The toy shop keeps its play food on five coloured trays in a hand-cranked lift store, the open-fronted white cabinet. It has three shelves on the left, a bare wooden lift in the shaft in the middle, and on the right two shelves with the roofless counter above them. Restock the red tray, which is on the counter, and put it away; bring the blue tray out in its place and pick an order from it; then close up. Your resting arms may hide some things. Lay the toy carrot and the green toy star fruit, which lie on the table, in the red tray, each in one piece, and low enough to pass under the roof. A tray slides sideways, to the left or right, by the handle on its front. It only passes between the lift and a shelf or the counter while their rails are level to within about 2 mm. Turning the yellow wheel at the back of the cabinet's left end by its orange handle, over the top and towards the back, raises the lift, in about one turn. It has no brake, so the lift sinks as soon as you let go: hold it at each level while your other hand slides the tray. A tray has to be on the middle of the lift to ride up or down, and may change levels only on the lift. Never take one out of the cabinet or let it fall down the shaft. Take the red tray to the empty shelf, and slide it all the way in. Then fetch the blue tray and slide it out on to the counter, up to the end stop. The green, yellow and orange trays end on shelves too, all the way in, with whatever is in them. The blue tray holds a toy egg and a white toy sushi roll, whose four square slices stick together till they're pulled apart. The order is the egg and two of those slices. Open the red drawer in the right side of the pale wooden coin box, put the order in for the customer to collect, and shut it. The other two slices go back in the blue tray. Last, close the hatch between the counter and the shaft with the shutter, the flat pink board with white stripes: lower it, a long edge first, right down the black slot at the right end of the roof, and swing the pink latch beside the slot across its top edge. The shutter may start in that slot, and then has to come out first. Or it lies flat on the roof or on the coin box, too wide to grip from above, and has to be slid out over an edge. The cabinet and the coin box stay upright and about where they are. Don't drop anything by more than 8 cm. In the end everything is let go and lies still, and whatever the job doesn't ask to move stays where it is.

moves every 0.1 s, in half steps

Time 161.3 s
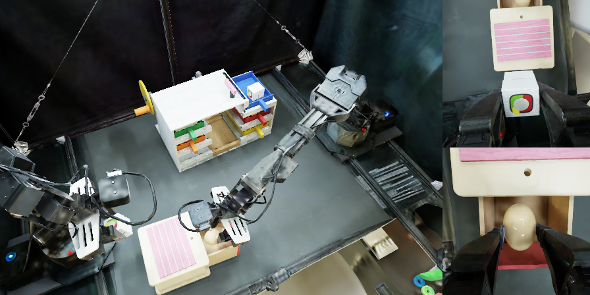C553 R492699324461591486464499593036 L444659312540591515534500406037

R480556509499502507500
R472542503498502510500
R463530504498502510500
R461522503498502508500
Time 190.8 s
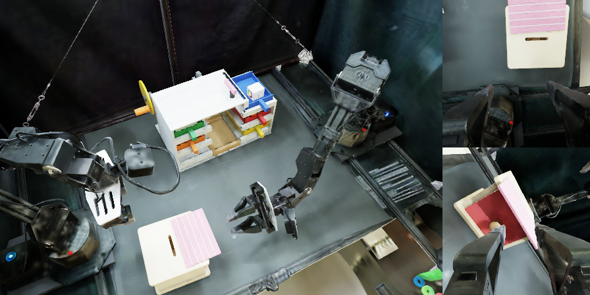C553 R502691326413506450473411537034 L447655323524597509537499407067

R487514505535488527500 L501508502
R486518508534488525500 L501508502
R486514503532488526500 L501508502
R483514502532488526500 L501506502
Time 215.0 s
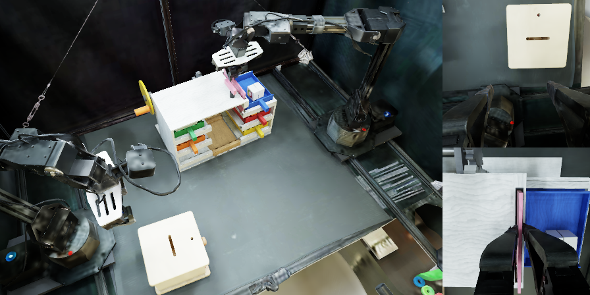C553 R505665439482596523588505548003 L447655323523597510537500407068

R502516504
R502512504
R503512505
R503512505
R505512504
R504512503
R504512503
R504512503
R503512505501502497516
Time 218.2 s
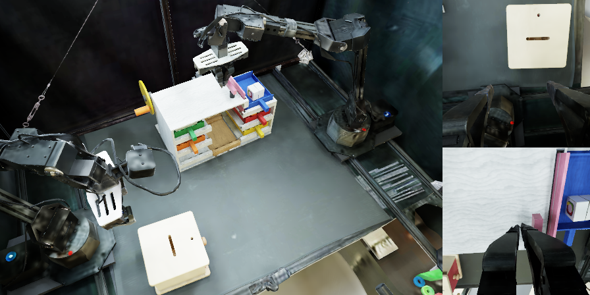C553 R498660425500600507589497545000 L447655323523597510537500407068

R500506496
R500498496
R501496497
R500496496
R500496496
R500496496
R500496496
R503496496
R503496496
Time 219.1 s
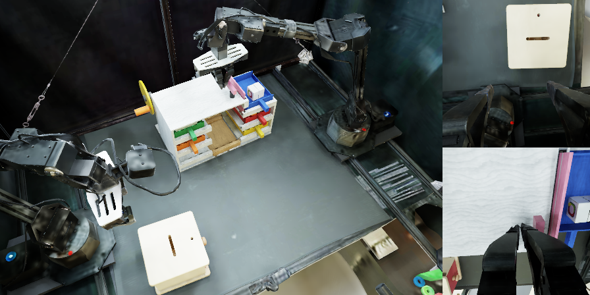C553 R498661425500600507589497545000 L447655323523597510537500407068

R501496497
R500494496
R500492496
R500494496
R500494496
R500494496
R500494496
R500494496
R500494496
R500492496
R500494496
R501494497
R499494498
R499494498
R499494498
R499492498
R504492503
R506490508
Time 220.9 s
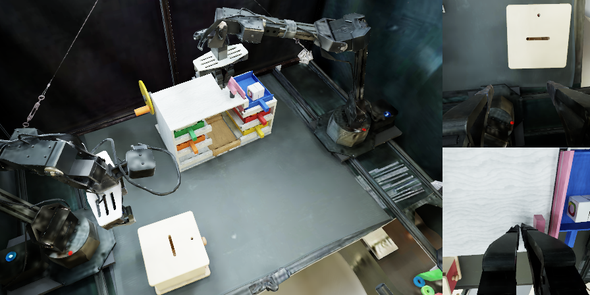C553 R498661424500600507589497545000 L447655323523597510537500407068

R508488511
R510488515
R511490517
R510490519
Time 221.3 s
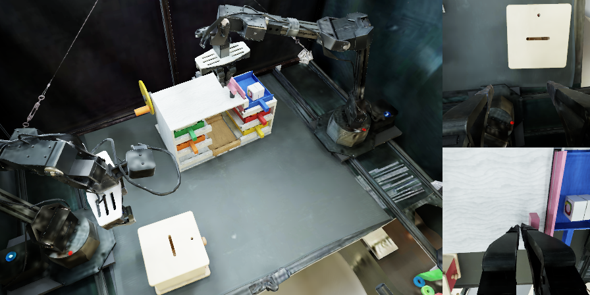C553 R499659425499600507589497545000 L447655323523597510537500407068

R510492519
R514494518
R516494517
R516496517
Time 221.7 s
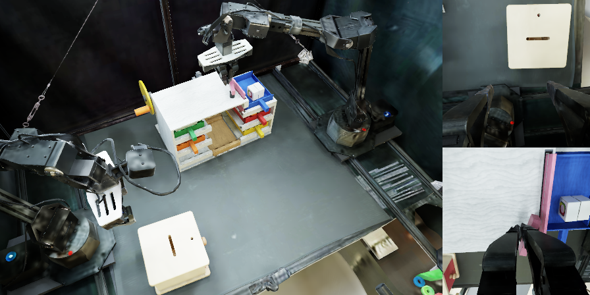C553 R501659426499600507589497545000 L447655323523597510537500407068

R516498517
R517498516
R517500516
R515500515
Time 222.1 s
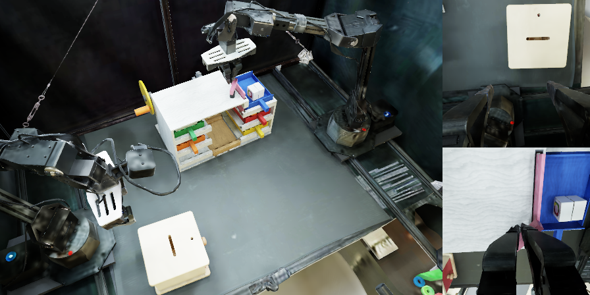C553 R503659428499600507589498545000 L447655323523597510537500407068

R516498512
R515498508
R516500505
R518500504
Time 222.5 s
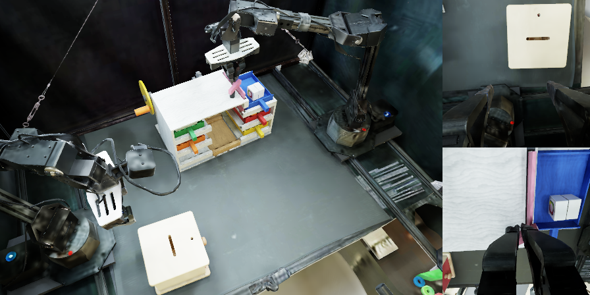C553 R506658428499600507589498545000 L447655323523597510537500407068

R518500504
R516500505
R514502504
R512500501
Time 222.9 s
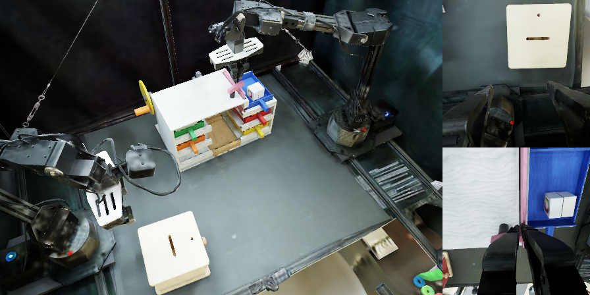C553 R508658428499600507589498545000 L447655323523597510537500407068

R512502498
R513500495
R514502492
R513502491
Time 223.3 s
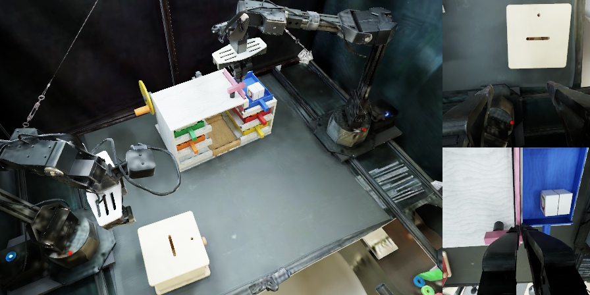C553 R510658428499600507590498544000 L447655323523597510537500407068

R510502490
R507500492
R503502489
R502502490
R502502490
R503502489
R502502490
R502502490
R502502490
R502502490
R502502490
R502502490
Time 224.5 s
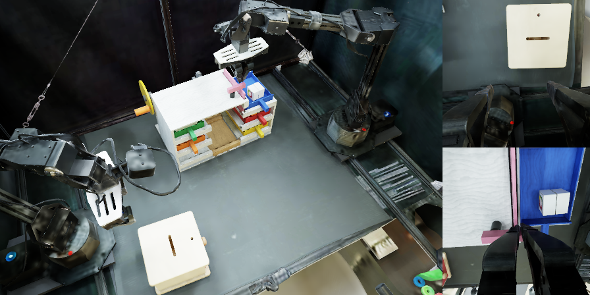C553 R511658428499600508590498544000 L447655323523597510537500407068

R502502490
R500500500500500500500
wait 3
R494480510
R488462520
R492436506500500500524
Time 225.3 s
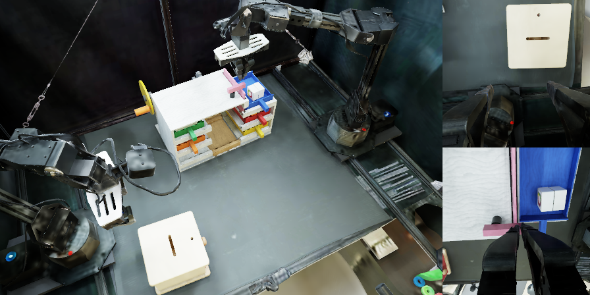C553 R511654428499600508589498545004 L447655323523597510537500407068

R500426496501502502524
R513424473501502502540
R518426454501502502540
R510454468503502501534
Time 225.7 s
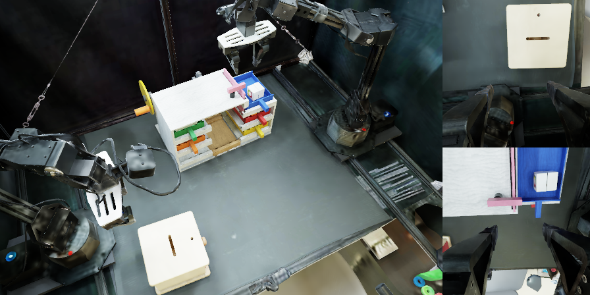C553 R514641421499600507589498545059 L447655323523597510537500407068

R500478491501502502516
R494494510501504502505
R491498514
R491498514
R492498515
R491498514
R492500515
R491498514
R492500515
R491498514
R490498515
R491498516
R491500514
R492498515
R492500515
R491500514
R491500514
R491500514
R491500514
R492498515
R491500514
R491500514
R491500514
R491500514
R491500516
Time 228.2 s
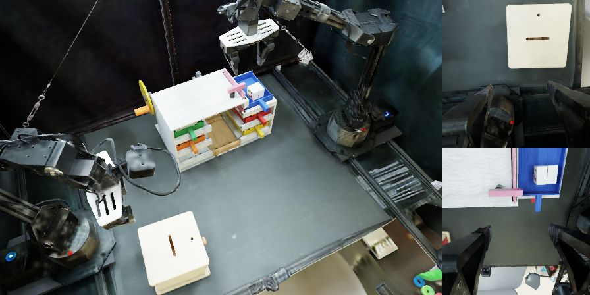C553 R515639420499600507589498546068 L447655323523597510537500407068

R492498515
R494500510
R495502507
R495502507
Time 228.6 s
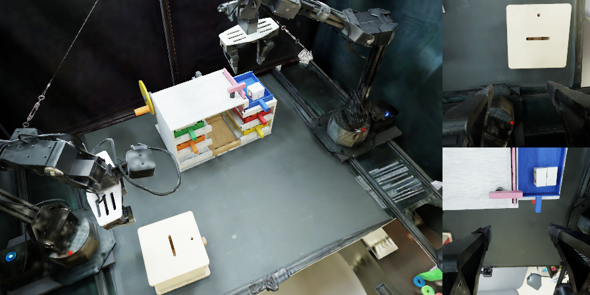C553 R515639420498600507589498545068 L447655323523597510537500407068

R495504507
R495502507
R495502507
R495502507
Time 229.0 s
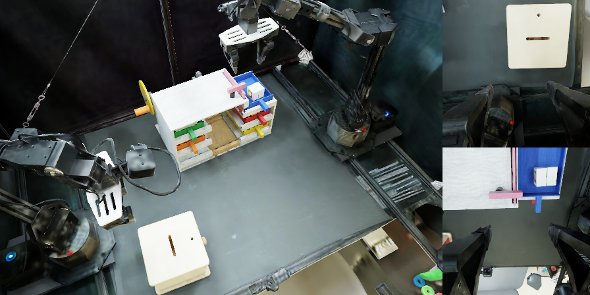C553 R515639420498600507589498545068 L447655323523597510537500407068

R495504507
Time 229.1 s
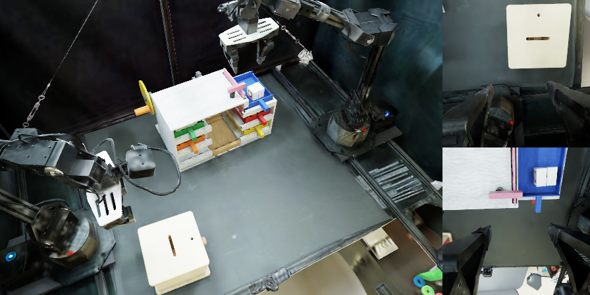C553 R515639420498600507589498545068 L447655323523597510537500407068

done
